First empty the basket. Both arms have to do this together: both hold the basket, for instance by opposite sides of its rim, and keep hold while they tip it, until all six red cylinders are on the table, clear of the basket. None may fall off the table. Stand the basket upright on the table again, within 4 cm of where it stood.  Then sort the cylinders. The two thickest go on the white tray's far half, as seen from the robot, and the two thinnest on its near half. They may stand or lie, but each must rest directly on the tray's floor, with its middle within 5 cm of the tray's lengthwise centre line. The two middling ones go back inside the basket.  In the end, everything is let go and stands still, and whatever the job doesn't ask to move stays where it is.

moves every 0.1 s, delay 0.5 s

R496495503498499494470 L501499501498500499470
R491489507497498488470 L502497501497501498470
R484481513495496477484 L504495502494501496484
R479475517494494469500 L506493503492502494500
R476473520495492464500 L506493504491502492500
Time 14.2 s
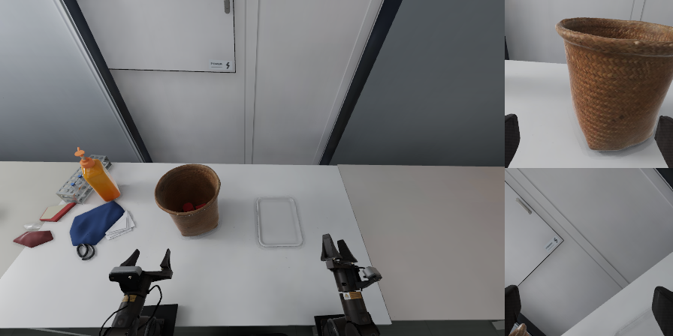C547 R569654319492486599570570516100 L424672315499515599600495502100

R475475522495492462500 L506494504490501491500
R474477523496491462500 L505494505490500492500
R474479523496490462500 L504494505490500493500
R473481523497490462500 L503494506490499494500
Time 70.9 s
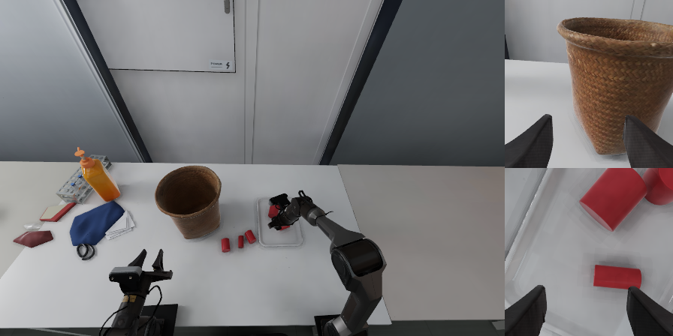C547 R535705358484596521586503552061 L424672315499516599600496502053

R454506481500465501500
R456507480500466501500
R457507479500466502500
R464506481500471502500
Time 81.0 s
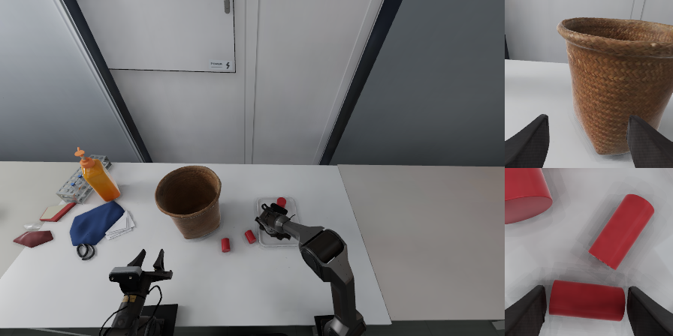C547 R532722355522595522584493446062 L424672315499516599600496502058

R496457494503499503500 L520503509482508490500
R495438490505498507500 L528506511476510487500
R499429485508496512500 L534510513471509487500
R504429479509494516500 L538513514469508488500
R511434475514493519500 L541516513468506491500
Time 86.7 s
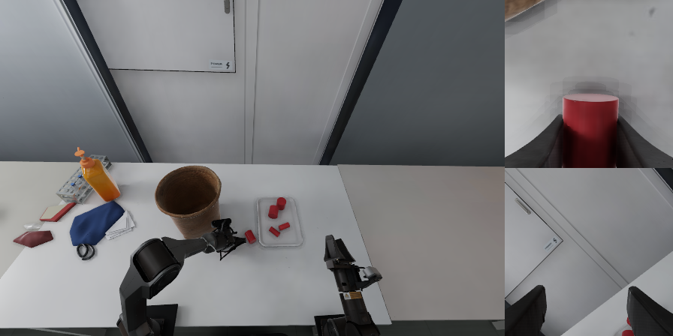C547 R569654319493486599570570515062 L478723340493595529599502517035

hold
L501486498
L501472496
L506448494500503498490
L511430493501506496490
L519421496503513493490
L524419498505518491490
L521420507509522490490
L518420514512522490490
L509421524516521492490
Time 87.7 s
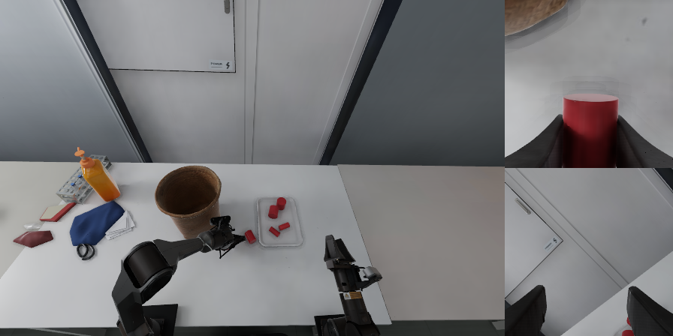C547 R569654319493486599570570515062 L477714339493595529599502517035

L501422530518519494490
L489426536520517497490
L482429539521515499490
L471441542519511503490
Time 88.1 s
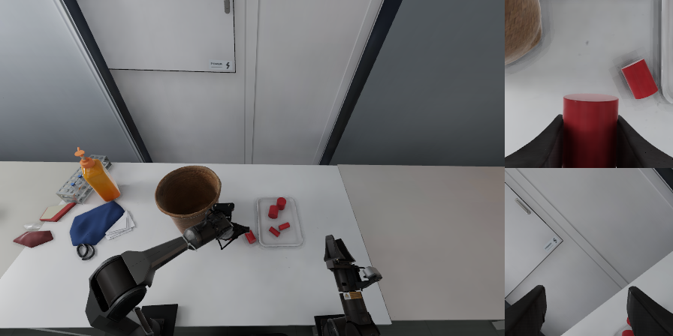C547 R569654319493486599570570515062 L484689341508593535600492498035

L465451543517508506490
L459472543512503508490
L455490542506500509490
L455515538498496508490
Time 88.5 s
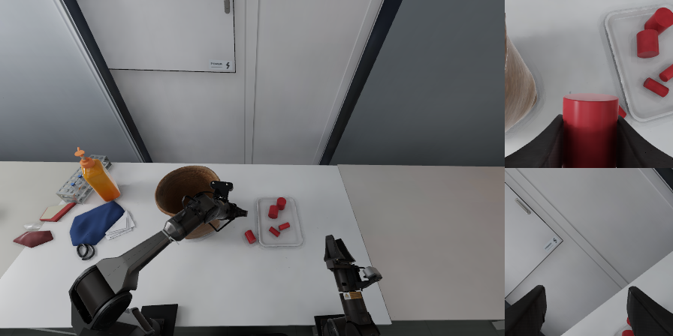C547 R569654319493486599570570515062 L483666352522584549596489476035

L456530534492494506490
L464538524488493502490
L471538517487492499490
L479538510487491497490
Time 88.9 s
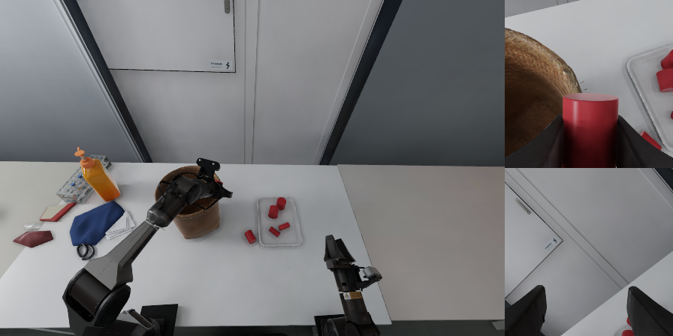C547 R569654319493486599570570515062 L470652367519577561595502469035

L483539507487490495490
L487541503486488494490
L490542501485486492490
L494543497484485491490
